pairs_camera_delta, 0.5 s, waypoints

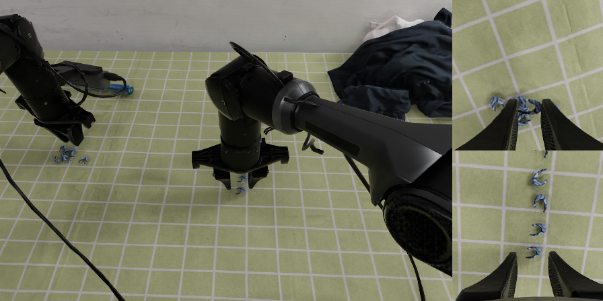R 22 49 629, 2 56 83, 100 -5 2, 30. L -282 -27 690, 7 58 81, 93 26 -27, 17. Camera 525, -1 -68 -73

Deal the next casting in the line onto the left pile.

R: position x=+1 y=+15 z=+16 rotation rx=-1.4 ry=+0.3 rz=-0.2 grip=+1 | L: position x=+0 y=+9 z=+9 rotation rx=+0.2 ry=+0.0 rz=+0.0 grip=-17
